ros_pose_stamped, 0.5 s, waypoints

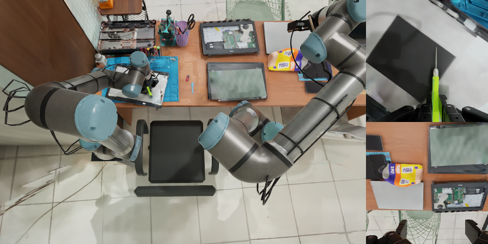R 374 -464 442, 50 -2 -87, 0 100 -3, 87. L 313 192 32, -1 1 -100, 40 -92 -1, 14. Camera -208 4 1136, 29 0 -96, -1 -100 0
right_pose: {position: {x: 0.3738, y: -0.4641, z: 0.4425}, orientation: {x: -0.003, y: 0.966, z: -0.013, w: 0.258}}
right_gripper: {position: 0.0874}
left_pose: {position: {x: 0.3130, y: 0.1920, z: 0.0316}, orientation: {x: -0.979, y: -0.202, z: 0.002, w: 0.004}}
left_gripper: {position: 0.0136}

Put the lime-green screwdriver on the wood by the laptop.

right_gripper: {position: 0.0875}
left_pose: {position: {x: 0.3141, y: 0.1914, z: 0.0603}, orientation: {x: -0.979, y: -0.202, z: 0.000, w: 0.004}}
left_gripper: {position: 0.0000}
